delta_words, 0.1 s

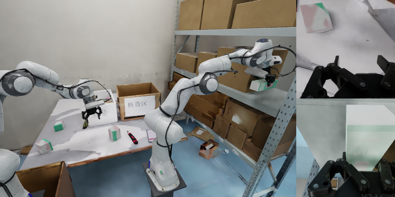R 848 337 1003, 45 87 19, -37 -1 93, 61. L -436 643 975, 7 99 -11, -76 -1 -65, 88. Camera 808, 0 41 91, 100 0 0

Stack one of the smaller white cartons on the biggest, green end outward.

R right 26 down 20 away 16 cw 1 tipright 2 close 1 L left 34 up 5 near 1 tipaway 1 cw 4 open 1
